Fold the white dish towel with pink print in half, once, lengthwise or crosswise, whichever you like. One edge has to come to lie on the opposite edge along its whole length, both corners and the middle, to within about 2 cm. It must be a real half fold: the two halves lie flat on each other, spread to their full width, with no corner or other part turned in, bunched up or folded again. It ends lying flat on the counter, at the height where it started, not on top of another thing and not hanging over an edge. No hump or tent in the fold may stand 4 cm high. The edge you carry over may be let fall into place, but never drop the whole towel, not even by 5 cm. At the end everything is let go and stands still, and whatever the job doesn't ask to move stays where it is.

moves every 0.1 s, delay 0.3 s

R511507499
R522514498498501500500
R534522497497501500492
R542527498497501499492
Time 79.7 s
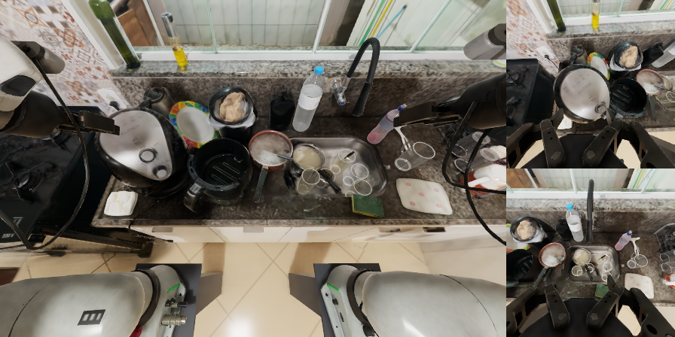C561 R587577321500586551600499502087e570535169 L405582319501587548600500498088e421536167

R546529499497501499492
R535523500
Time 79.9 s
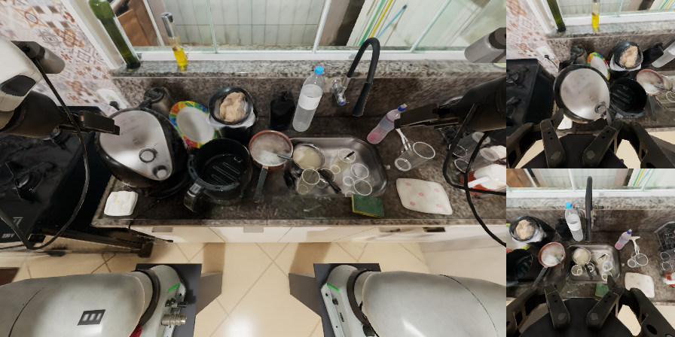C561 R590579320499587550600500501087e570535169 L405582319501587548600500498088e421536167

R535523500498501499494
R536524500498501498495
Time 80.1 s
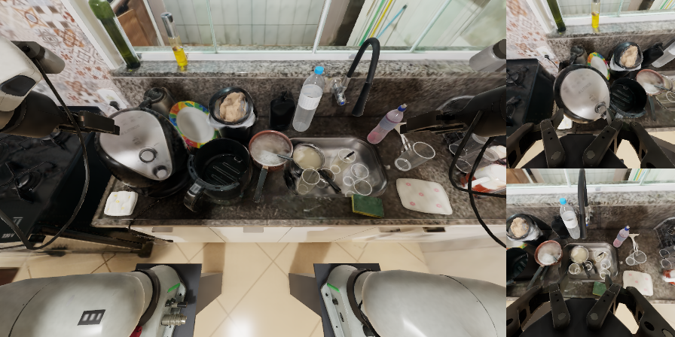C561 R596583320499588548600501500079e569533170 L405582319501587548600500498088e421536167

R540528499497501498500
R533523499498500498500
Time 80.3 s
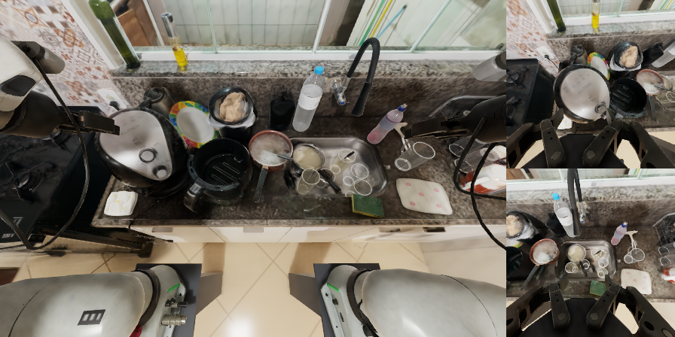C561 R601587319499588547600501499078e569532172 L405582319501587548600500498088e421536167

R534525499497500498495
R535527499497500498495
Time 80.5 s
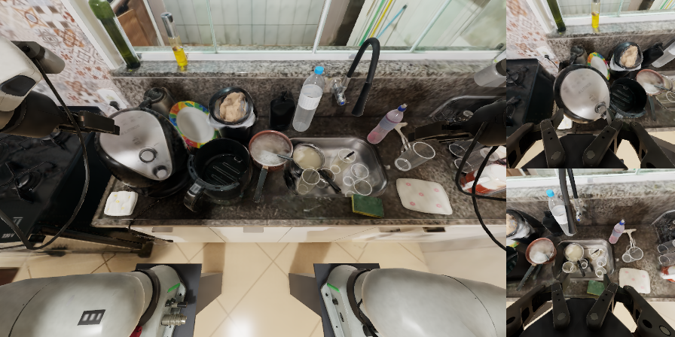C561 R606590319500589546600501498073e569530174 L405582319501587548600500498088e421536167

R539531499497501498495
R532525499
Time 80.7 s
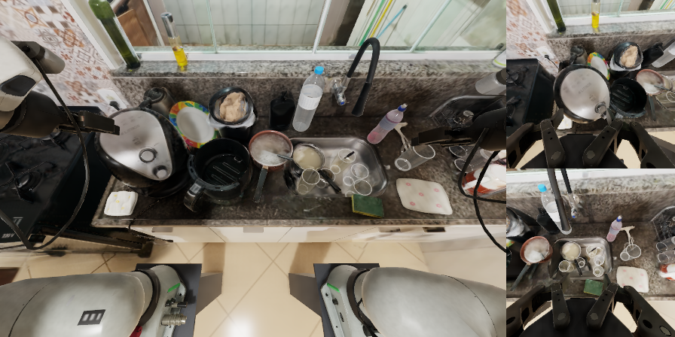C561 R610594319500589545600501498073e569528176 L405582319501587548600500498088e421536167

R533527499497500498494
R533529499497500498494
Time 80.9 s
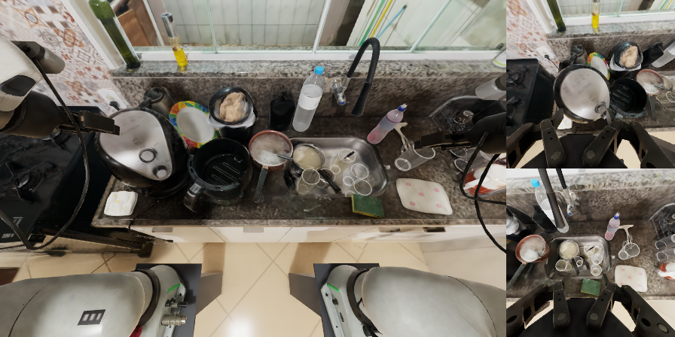C561 R614598319500590544600501497069e570525179 L405582319501587548600500498088e421536167

R537533498497500498495
R531527499497500498500
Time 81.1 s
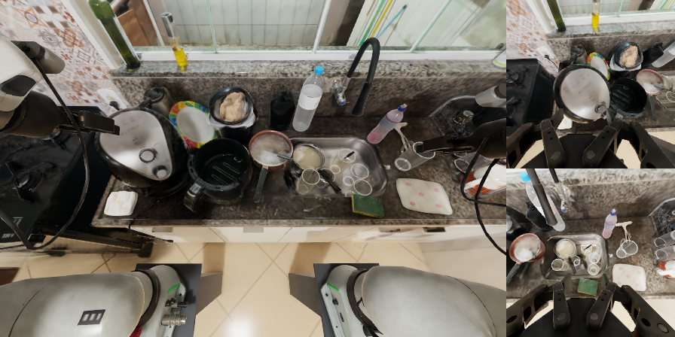C561 R618602318500590543600502496068e571523182 L405582319501587548600500498088e421536167

R532529498496501498495
R533531499496501498495
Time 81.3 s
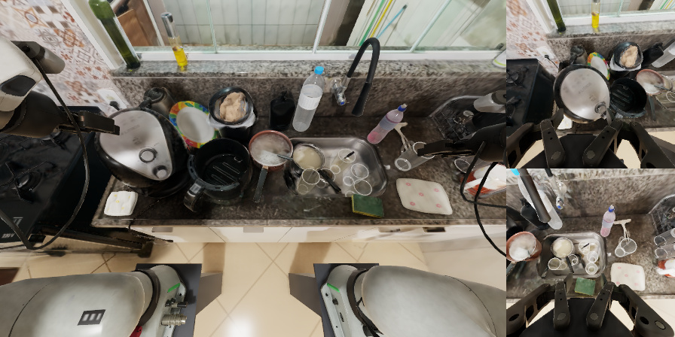C561 R622606318500591542600502496063e573520185 L405582319501587548600500498088e421536167

R537534499496501498495
R531527500497500498500
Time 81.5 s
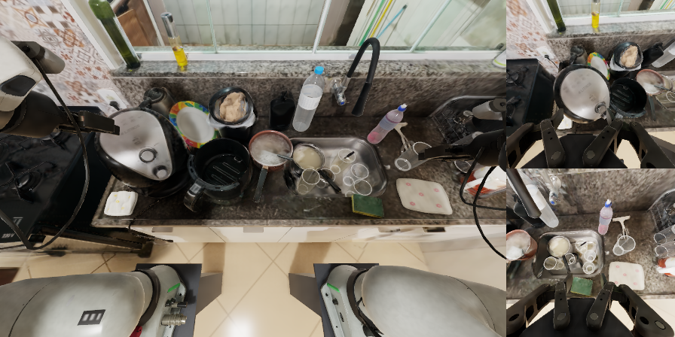C561 R626611318500591541600502495062e574518189 L405582319501587548600500498088e421536167

R530529501496500498494
R528531503496499498494
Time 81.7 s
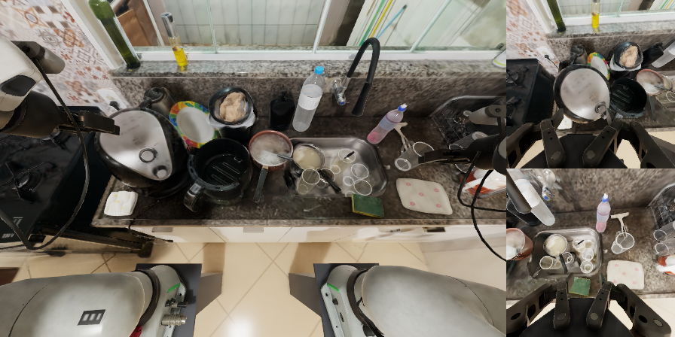C561 R630616317501592540600502494058e576516193 L405582319501587548600500498088e421536167

R529536505497499499495
R524529505
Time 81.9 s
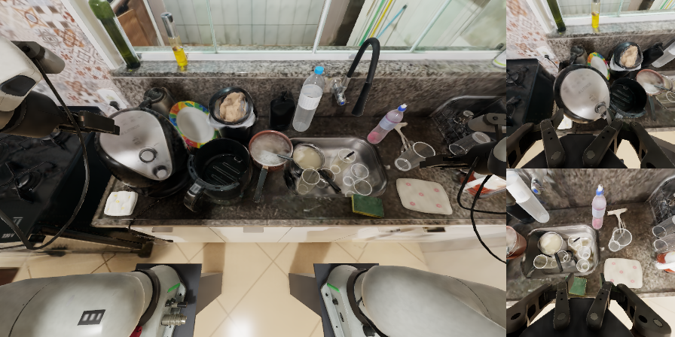C561 R634620316502593538600501493057e578513198 L405582319501587548600500498088e421536167

R523532505497500500495
R523534506497500500495
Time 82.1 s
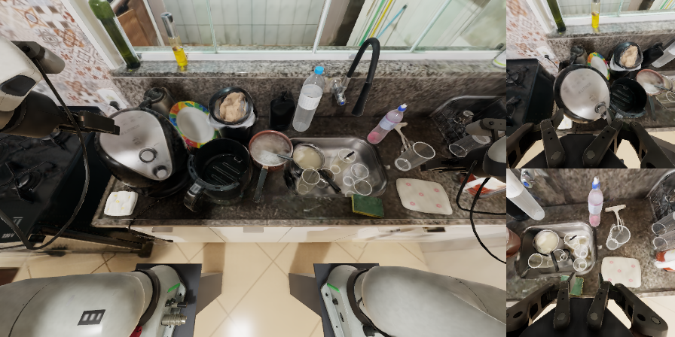C561 R638625316502593537600501493052e581512202 L405582319501587548600500498088e421536167

R524539506497501500500
R520532506497500499500
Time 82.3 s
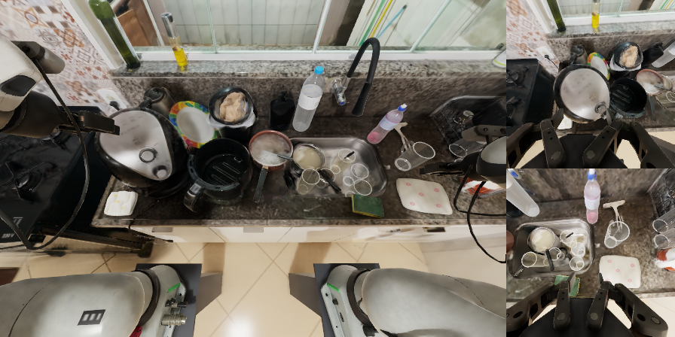C561 R641630316502594535600501492052e584510208 L405582319501587548600500498088e421536167

R520535505496500498495
R520537506496500498495
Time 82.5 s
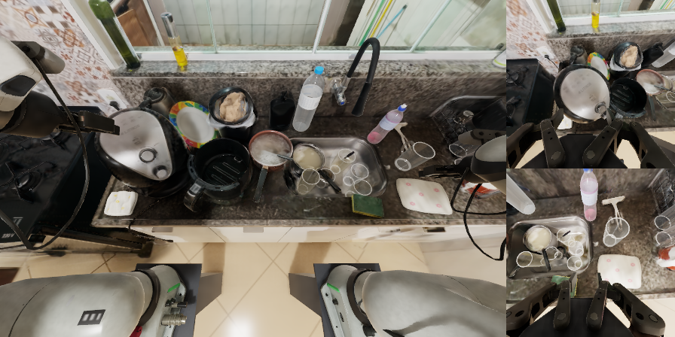C561 R642634316501594535600501492047e586509212 L405582319501587548600500498088e421536167

R520543506496501499495
R519534504496500498500
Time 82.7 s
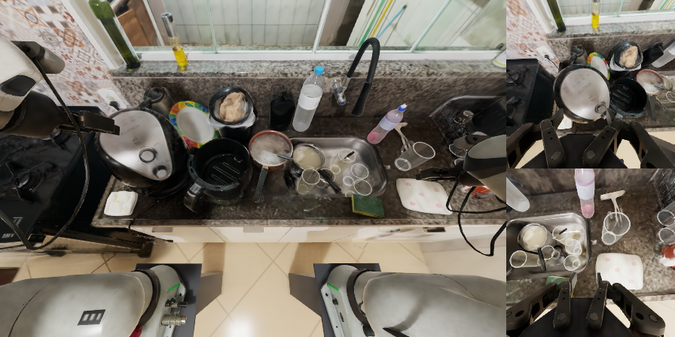C561 R645640316501594533600502491047e589508220 L405582319501587548600500498088e421536167

R520535504495500496495
R519533505495500495495e451514614
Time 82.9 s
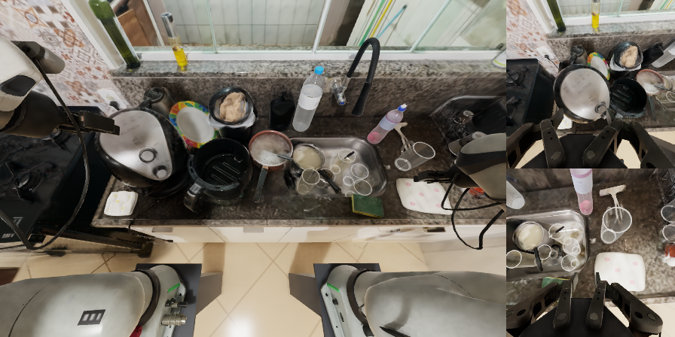C561 R646646316499594533599504490042e592508228 L405582319501587548600500498088e421536167

R517534505496500495495e451520610
R516536505495499496500e459525601
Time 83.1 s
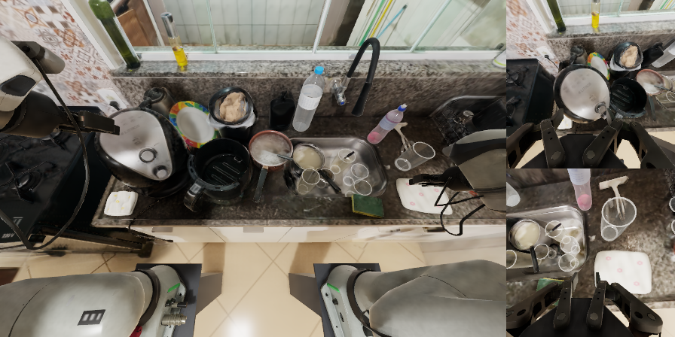C561 R648652316499595532599504490041e591508237 L405582319501587548600500498088e421536167

R513535504494499497500e470526584
R511533501494499498500
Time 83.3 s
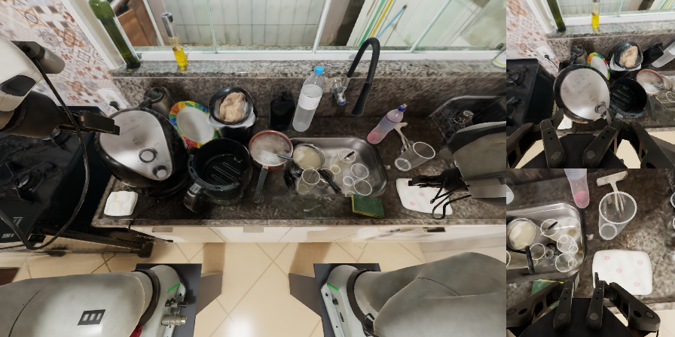C561 R649654317500595532599504488037e587509248 L405582319501587548600500498088e421536167

R509526500496500499500
R507517503
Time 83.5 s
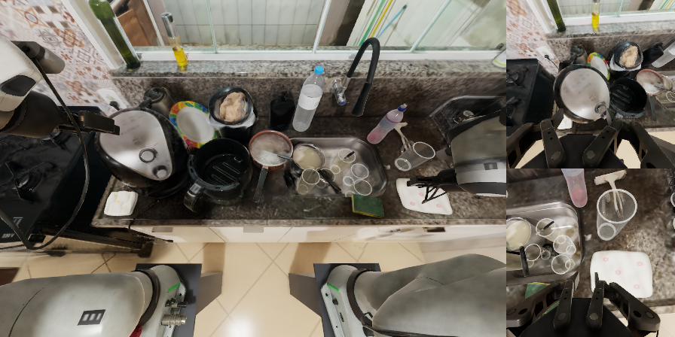C561 R650659318502595530599501489036e581512260 L405582319501587548600500498088e421536167

R505511504
R504508505
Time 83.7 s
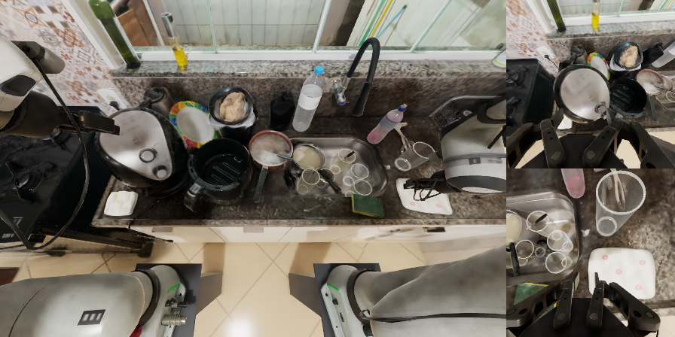C561 R651664317503597525599500488036e579515269 L405582319501587548600500498088e421536167

R504508505
R503509504501499501500
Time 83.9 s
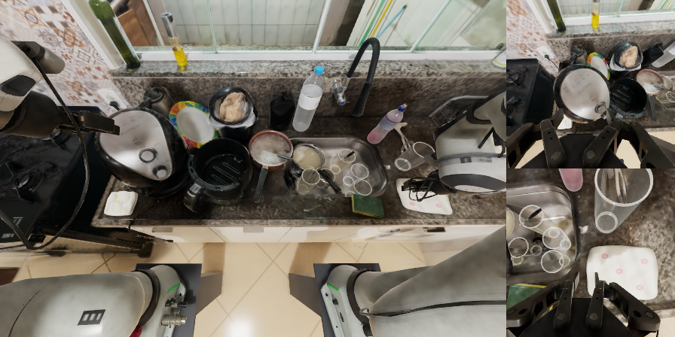C561 R652666317504597524599499488036e578517273 L405582319501587548600500498088e421536167

R503508504
R503506504
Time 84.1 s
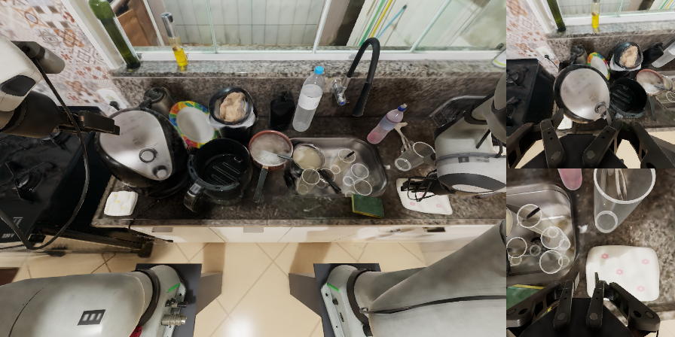C561 R652667317504597525599499488036e578518274 L405582319501587548600500498088e421536167

R503504504
R502503504
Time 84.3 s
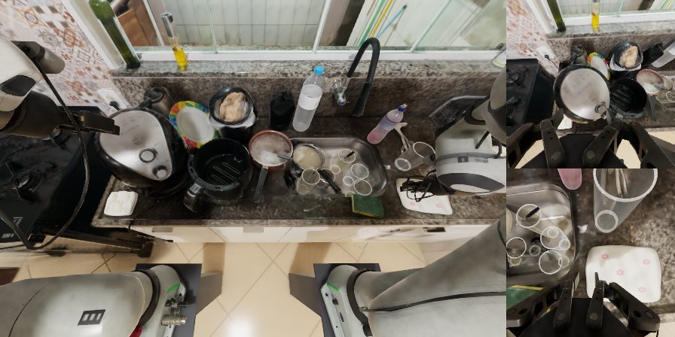C561 R652668317503597525599500488036e579519275 L405582319501587548600500498088e421536167

R502501504
R502501503
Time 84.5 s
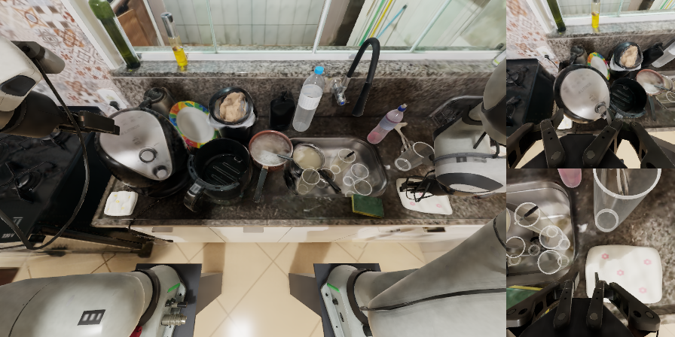C561 R652669317503597524599500488036e578519276 L405582319501587548600500498088e421536167

R502500502
hold
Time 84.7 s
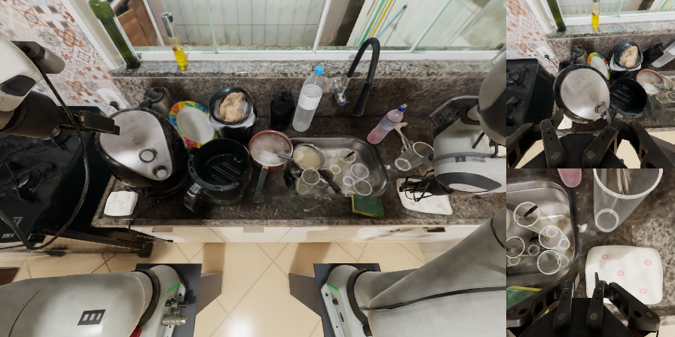C561 R652669317503597525599500489036e578520277 L405582319501587548600500498088e421536167

hold
hold
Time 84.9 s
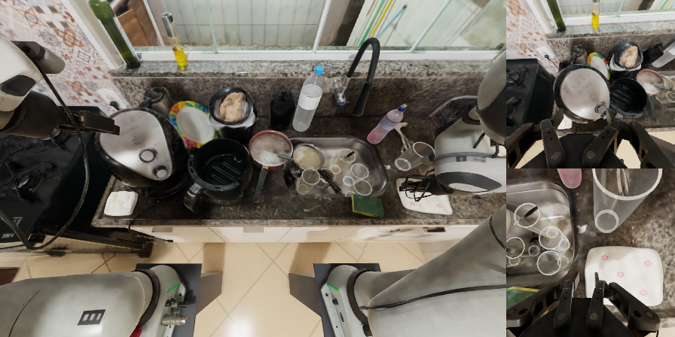C561 R653669318503597525599500489036e579520277 L405582319501587548600500498088e421536167

hold
hold
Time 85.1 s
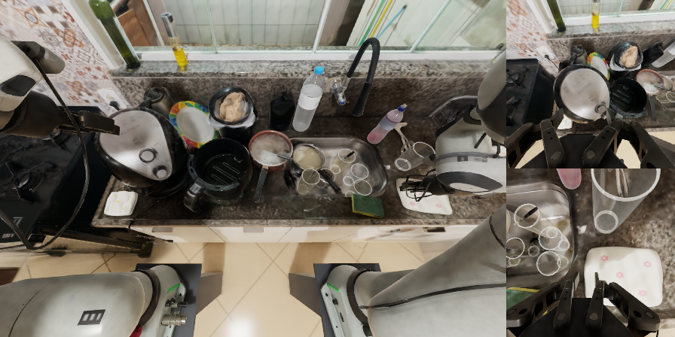C561 R653669318503597526599500489036e579520277 L405582319501587548600500498088e421536167

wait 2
R501503499
R502506499500501499500
R502506499
R503508499
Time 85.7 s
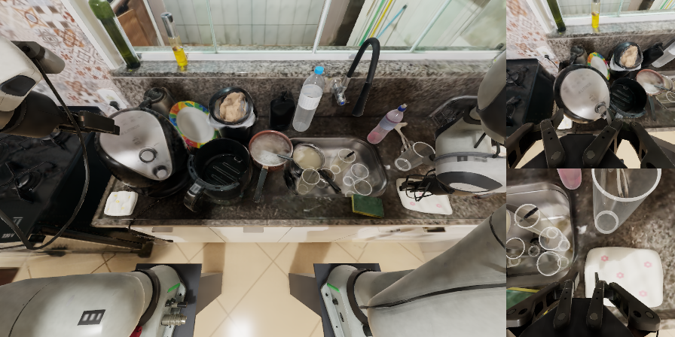C561 R653670318503597526599500489036e579520277 L405582319501587548600500498088e421536167

R503508500
R503508500
